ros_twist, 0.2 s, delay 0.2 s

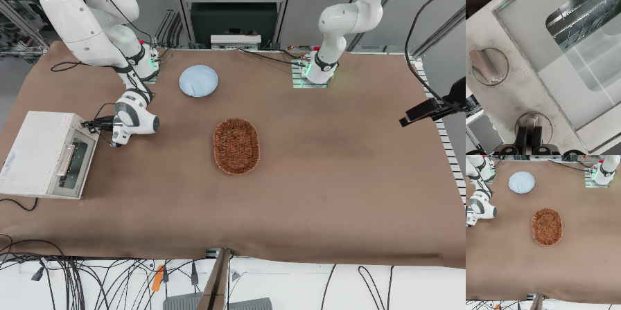R 437 -136 157, -6 -99 -13, 81 -12 58, 9. Camera 843 543 923, -32 -1 -95, 0 100 0

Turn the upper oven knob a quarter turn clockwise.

twist: {linear: {x: 0.001, y: 0.001, z: 0.002}, angular: {x: -0.04, y: -1.58, z: -0.21}}
gripper: {position: 0.000}
